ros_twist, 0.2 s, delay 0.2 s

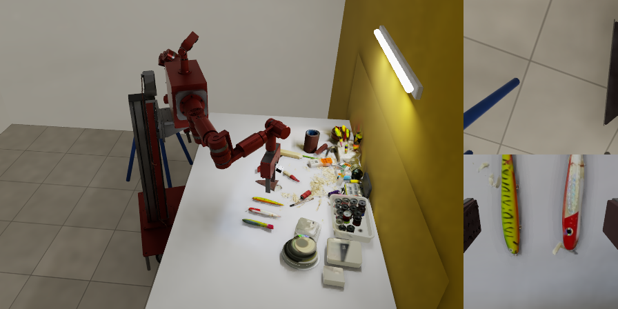R 325 -573 143, 4 -2 -100, -55 -83 0, 72. L 103 480 -217, 18 0 -98, 0 -100 0, 94. Base. Head -24 39. Camera -170 -1890 1259, 19 80 -56, 97 -24 0

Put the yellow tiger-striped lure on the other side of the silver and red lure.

right_twist: {linear: {x: 0.008, y: -0.084, z: 0.119}, angular: {x: -0.13, y: -0.20, z: 0.00}}
right_gripper: {position: 0.094}
left_twist: {linear: {x: 0.000, y: 0.000, z: 0.000}, angular: {x: 0.00, y: 0.00, z: 0.00}}
left_gripper: {position: 0.094}
cmd_vel: {linear: {x: 0.000, y: 0.000}, angular: {z: 0.00}}
head: {pan: 0.00, tilt: 0.00}
